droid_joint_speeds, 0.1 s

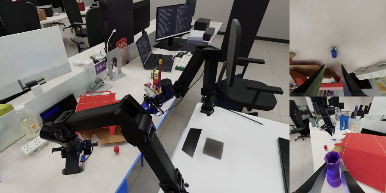R joints 48 96 36 50 -12 -5, 288 49 125, 50 84 -21, 86 -51 0, 29. L joints 12 114 92 -57 16 -115, 422 350 65, 20 -23 -95, 79 61 1, 39. Camera -26 613 688, 37 -72 -59, -89 -46 0

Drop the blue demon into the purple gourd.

[0.00, 0.00, 0.00, 0.00, 0.00, 0.00, 1.00, -0.08, 0.12, -0.12, 0.22, -0.06, 0.00, 0.54]
